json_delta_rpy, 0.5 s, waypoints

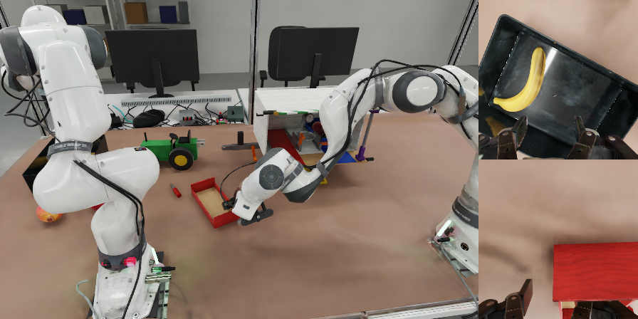R 249 200 24, 60 23 -76, -37 93 -1, 50. L 592 874 189, 1 1 -100, -86 -52 -1, 59. Camera -546 287 723, 84 -11 -53, -13 -99 1

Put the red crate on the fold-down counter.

{"right": {"position": {"x": 0.5, "y": 6.4, "z": 1.9}, "rotation": {"roll": 0.8, "pitch": -1.3, "yaw": 1.4}}, "left": {"position": {"x": -0.2, "y": 0.0, "z": 0.3}, "rotation": {"roll": -0.4, "pitch": 0.0, "yaw": 0.2}, "grip": 0.72}}
